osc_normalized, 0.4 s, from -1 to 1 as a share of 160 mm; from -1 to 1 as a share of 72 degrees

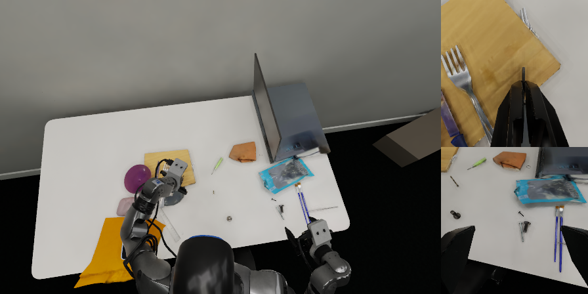R 162 -265 194, 72 35 -60, 40 -92 -6, 82. L 331 135 49, 40 -19 -89, -43 -90 0, 3. Camera 77 -13 1020, 38 0 -93, 3 -100 1

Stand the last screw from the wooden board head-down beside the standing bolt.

[0.000, 0.000, 0.000, 0.000, 0.000, 0.000, -1.00, -0.252, -0.016, 0.079, -0.004, -0.019, -0.304, 1.00]
